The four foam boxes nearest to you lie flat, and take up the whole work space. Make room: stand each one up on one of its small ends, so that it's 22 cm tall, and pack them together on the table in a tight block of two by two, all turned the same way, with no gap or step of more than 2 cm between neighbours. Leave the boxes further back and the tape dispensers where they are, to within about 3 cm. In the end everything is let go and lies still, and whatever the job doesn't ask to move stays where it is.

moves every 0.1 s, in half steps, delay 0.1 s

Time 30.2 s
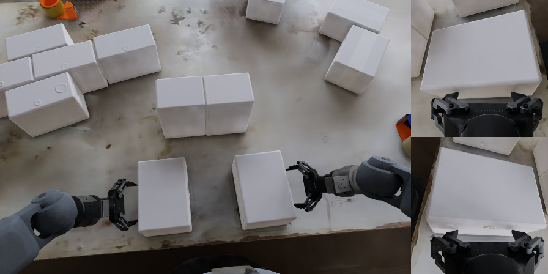C565 R564734314448584517489474596103e654619248 L451734304547584528508527404102e371622220

R464500492498500504500 L534502494
R464500494 L534502494
R466500494 L534502494
R478498497 L525502492
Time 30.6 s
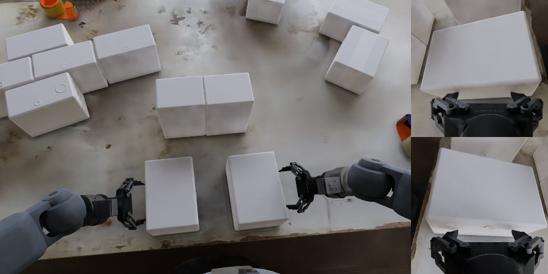C565 R558734313447583517490474596103e653619253 L457734304549583527508527404102e371621225

R478498495 L523502491
R476500496500500502500 L524502494
R470498494 L528502494
R474498494 L524502494498502498500
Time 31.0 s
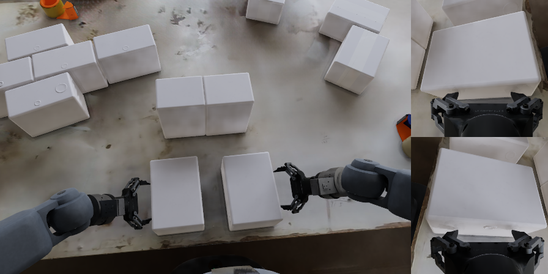C565 R554734313447583517491474596103e652618256 L461734304549583527508527404102e371621229

R476498496500500502500 L522502493
R478500497 L520502493
R480500497 L518502493
R482498497 L518502493
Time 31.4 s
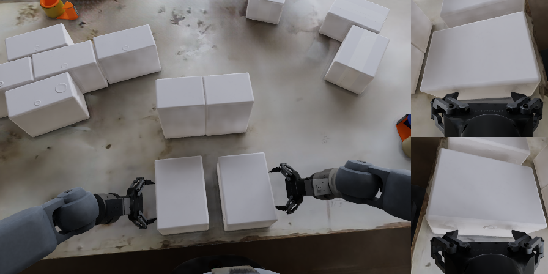C565 R550734312447583518491474596103e651618260 L465734305549583527508527404102e371620233

R484498497500500502500 L516500493498500498500
R484498497 L516500493
R486498497 L514502495e503490518
R484498497 L514500495e503490520
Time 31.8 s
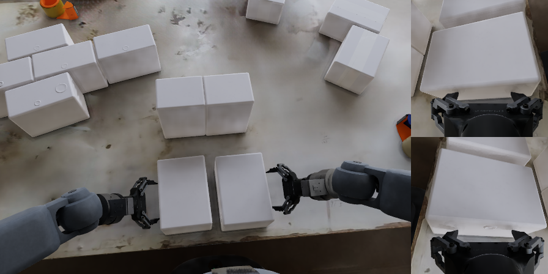C565 R548734312446582518492474596103e650619261 L467734304550582527509526404102e372620235

R484500497500498502500 L512500495
R484500497 L514500495
R488498497 L512500495
R490500499494508504500 L510502495494494496500
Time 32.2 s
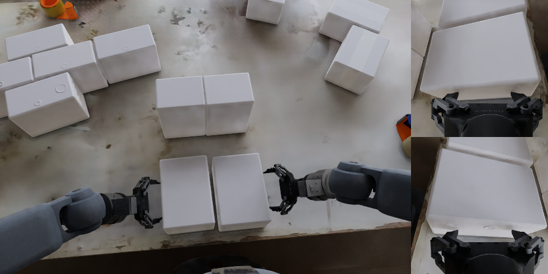C565 R546734312446582517491474596103e650619263 L469734305550582527509526404102e372619238

R488502499490516505500 L512506495490488493500
R490506499490516503500 L510508497490484493500
R492504499494508504500 L508504499494492496500
R488500497492512505500 L510500497490488495500
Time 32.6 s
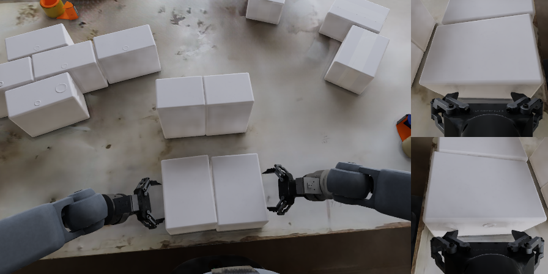C565 R545735312446582518501480598103e649619265 L470735305550582527518521404102e372619239

R486498497486522507500e493494516 L514498497486480493500
R486496495490512505500e493492516 L516496495492488493500
R482492495 L520492495498498494500
R482490493 L522490495
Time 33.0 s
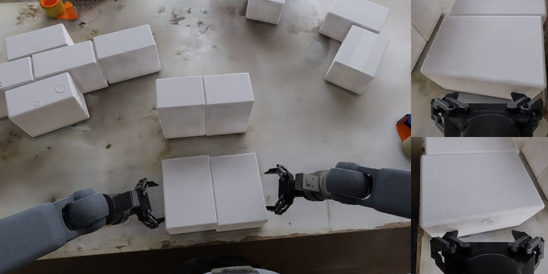C565 R545736313447583518512486598103e649619266 L469736305548583527528515405102e373619240

R482490493 L522488495500502494500
R482490493 L522488495500504494500
R482490493 L522488495500504496500e501494510
R482490493 L520488495
R482490493 L520490493
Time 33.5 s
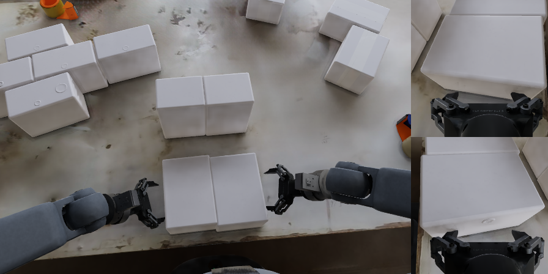C565 R545736313447583518512486598103e649619266 L469736305548583527528514405102e373619240

R482490493 L520490493500502494500
R482490493 L520490493500502494500
R482490493 L520490493500502494500
R482490493 L522490493
R482490493 L522490493
R476490492 L524488494
R472490492 L528488494
R474478494 L528476498
R474464496500496506500 L528464500500504494500
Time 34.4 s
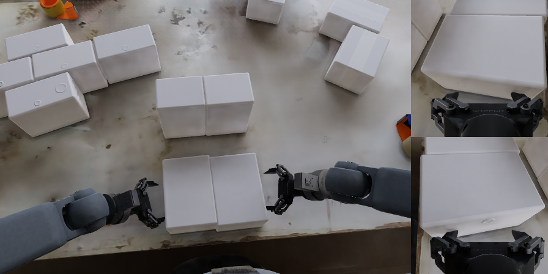C565 R545736313448583518512486598103e648618266 L469736305548583527529514405102e373619241

R474464498500496506500 L528464500500504494500
R474464500500498506500 L528464502500502494500
R474462500500498506500 L528460502500504494500
R472456502501496508500 L528454506500504494500
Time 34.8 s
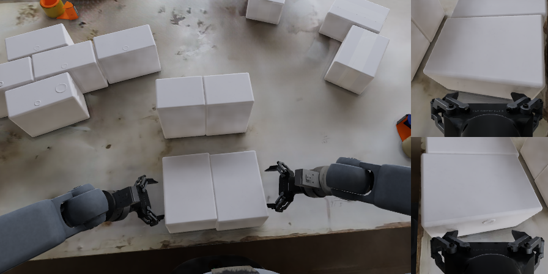C565 R546732314449584518512486598103e649617265 L468732307548584527529514405102e372618239

R472456502499496508500 L528454506501504492500
R474456502500496506500 L528454504501504492500
R472456502502496506500 L528456504500504494500
R472458504499498508500 L528458506502504494500
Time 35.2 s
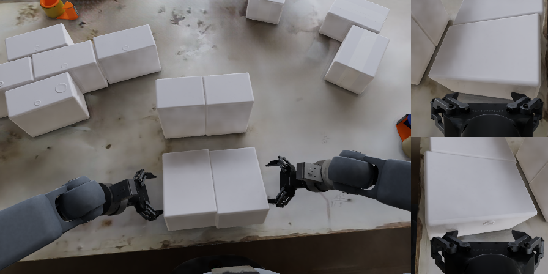C565 R545727316448584518512486598103e649616264 L468727309548584527529514405102e372618237

R474460506499496508500 L528460508501504492500
R473460510500496506500 L528460508501504492500
R473460512502496506500 L527460512501506492500
R473460512501496508500 L527460512500506494500
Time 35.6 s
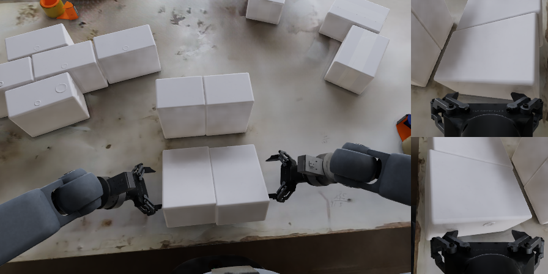C565 R545722319448584518512486598103e649615263 L468722312548584527529514405102e372617237

R473462510499496508500 L527462512500504494500
R473464514500496506500 L527462512500504494500
R473464516502496506500 L527464512500504494500
R473464516502496506500 L527464516503504492500
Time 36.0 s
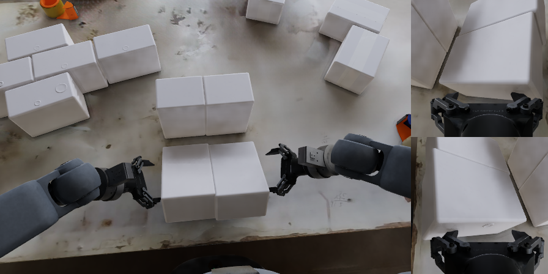C565 R544718323448584518512486598103e649614264 L467718316547584527529514405102e372616238

R473464516500496506500 L527466516501506492500
R473464516500496506500 L527464516500506494500e505478520
R475466516502496506500 L527462516502506494500e507476520
R473468516501496508500e489480517 L527468514500506494500
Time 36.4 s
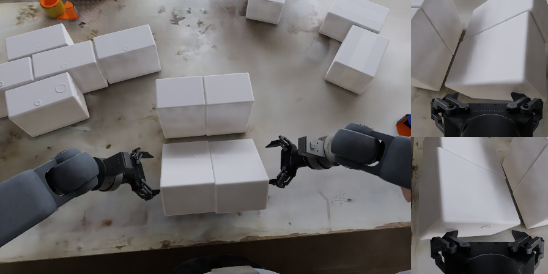C565 R544714328448584518512486598103e648611267 L467713322547584528529515405102e373613241

R473468518499496508500e487478521 L525474514499504492500
R473468520500496506500 L525472516501504492500
R473470518502496506500 L527468520502504494500
R473470520502496506500 L527468522502506494500
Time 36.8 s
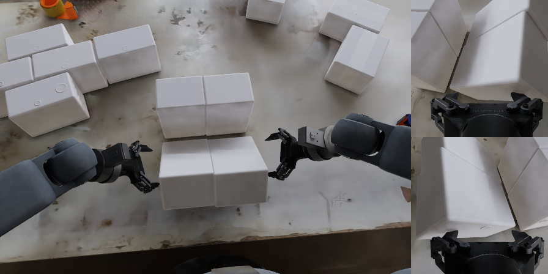C565 R544711332448583518513486598103e646609269 L467711325548584527529514405102e374611244

R473470518500496506500 L527468520500506494500
R473470522502496506500 L525470520501504492500
R472472524502496506500 L525472522501504492500
R471472522499496508500 L525474522500504494500e510478527
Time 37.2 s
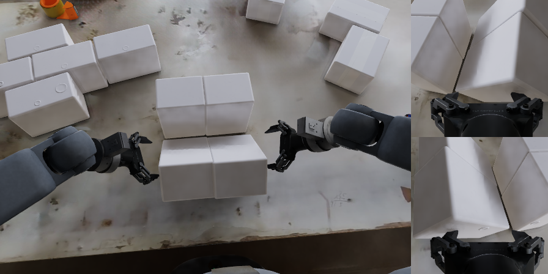C565 R543709337448584519513486598103e645608272 L466709330548584527529514405102e375609247

R472472524499496508500 L524474526502504494500e512476527
R470472524502494506500 L525476524502506494500
R471474522502494506500 L523478520500504494500
R471476522501496508500 L523478520500504494500
